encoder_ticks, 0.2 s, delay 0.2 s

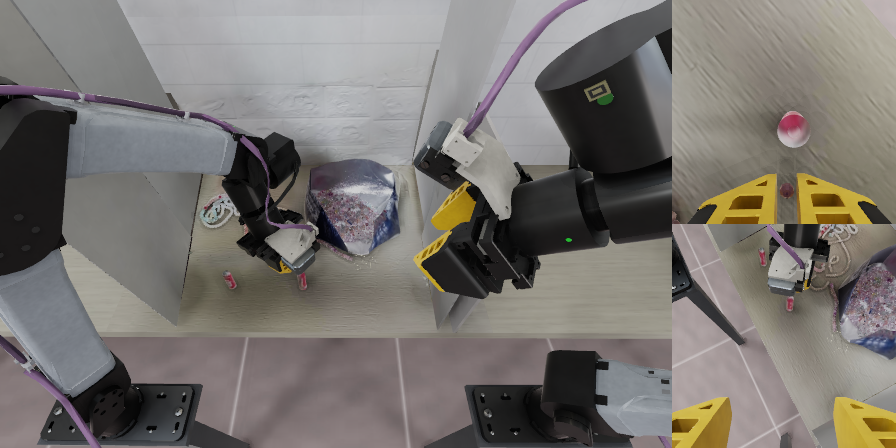R joints 62 53 72 -66 0 0, 110 -105 284, 32 60 -74, 88 -47 0, 48. L joints -33 106 69 -55 24 98, 230 79 42, -24 -32 -92, -75 66 -3, 6. Camera -81 -9 549, 62 1 -78, 0 -100 -1
2752,2645,2863,1294,2047,2048,48,1668,3257,2837,1425,2317,3168,6

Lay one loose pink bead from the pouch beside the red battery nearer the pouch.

2752,2645,2863,1294,2047,2048,49,1675,3248,2801,1469,2336,3166,1
